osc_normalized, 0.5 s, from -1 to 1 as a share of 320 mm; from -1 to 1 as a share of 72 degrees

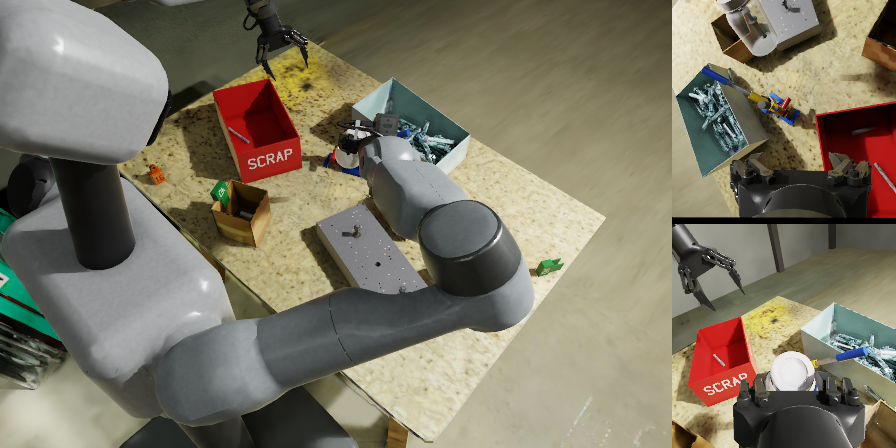R 579 85 276, 47 69 -55, 75 -64 -16, 61. L 622 362 293, 21 -20 -96, -81 51 -28, 88. Camera -48 -480 1045, 43 44 -79, 71 -70 0

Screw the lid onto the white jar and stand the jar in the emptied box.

[0.157, -0.117, -0.062, -0.169, -0.014, 0.202, 0.51, 0.000, 0.000, 0.000, 0.000, 0.000, 0.000, -1.00]
